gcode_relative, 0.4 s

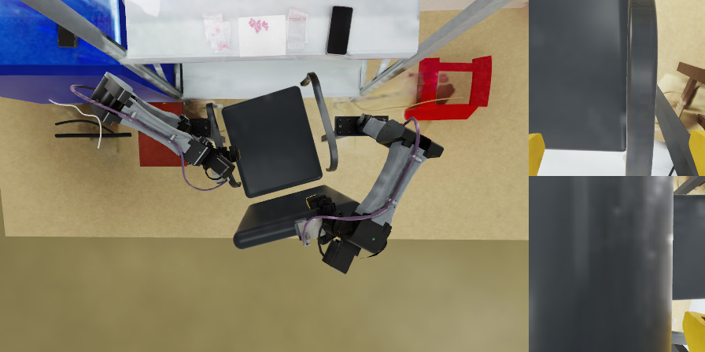R -314 -132 152, -3 38 -92, 96 26 8, 84. L -130 198 -36, -11 -11 -99, -26 96 -8, 92. Camera -123 -5 866, -8 4 -100, -1 -100 -4

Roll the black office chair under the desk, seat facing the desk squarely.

T1 G91 G1 X-1.5 Y-0.6 Z1.5 A0.0 B0.5 C0.3 S17.9
T2 G91 G1 X-9.7 Y-11.3 Z108.8 A-14.3 B10.5 C-2.1 S93.0
